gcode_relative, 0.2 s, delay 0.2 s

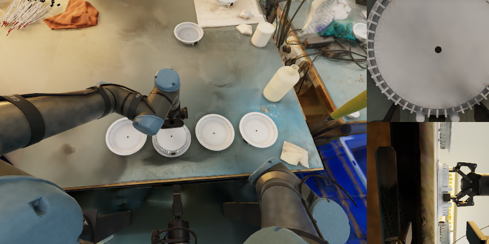R 131 12 7, 99 0 -10, 10 0 99, 68. L 408 21 16, 0 0 -100, -5 100 0, 87. Camera 82 22 731, 41 -8 -91, -8 -100 5

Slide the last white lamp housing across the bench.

T1 G91 G1 X0.0 Y0.0 Z0.0 A0.0 B0.0 C0.0 S67.9
T2 G91 G1 X-5.2 Y0.0 Z1.1 A0.0 B0.0 C0.0 S87.3
